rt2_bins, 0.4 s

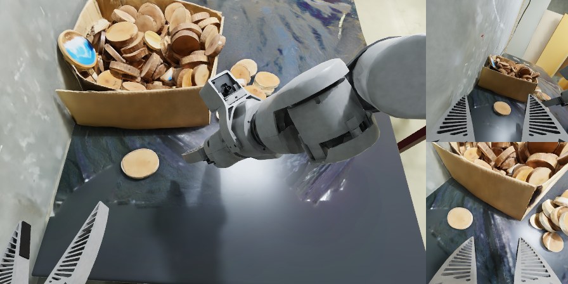R 523 34 79, 31 29 -90, 56 -82 -7, 88. L 363 252 188, 94 -2 -34, 9 -94 32, 119. Camera 288 65 592, 43 -8 -90, -7 -100 6

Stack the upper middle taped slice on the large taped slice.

0 148 86 136 138 130 113 67 128 128 128 128 128 128 3
